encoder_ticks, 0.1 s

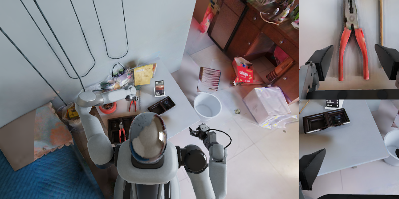R joints -120 71 71 135 24 -29 -34, 293 -333 251, 77 23 -59, 28 -96 -1, 98. L joints -17 -62 84 -75 -137 24 -45, 576 150 69, 26 -1 -97, -1 -100 0, 63. Camera -170 -4 1485, 47 0 -88, 3 -100 1
686,2858,2858,3582,2324,1722,1661,98,1850,1342,3009,1197,490,2326,1542,63

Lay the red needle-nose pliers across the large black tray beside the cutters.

686,2858,2858,3582,2324,1722,1661,98,1854,1330,3009,1218,491,2331,1549,64
